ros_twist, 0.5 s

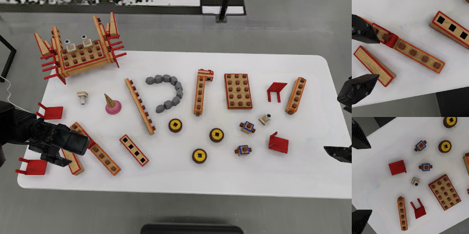R 391 -303 254, 29 0 -96, 83 -49 25, 103. L 364 425 81, 0 0 -100, -97 24 0, 59. Camera 213 86 740, 39 1 -92, 2 -100 0

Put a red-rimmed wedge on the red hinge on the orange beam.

right_twist: {linear: {x: 0.000, y: 0.000, z: 0.000}, angular: {x: 0.00, y: 0.00, z: 0.00}}
right_gripper: {position: 0.103}
left_twist: {linear: {x: -0.037, y: 0.014, z: -0.017}, angular: {x: 0.00, y: -0.01, z: -0.73}}
left_gripper: {position: 0.054}
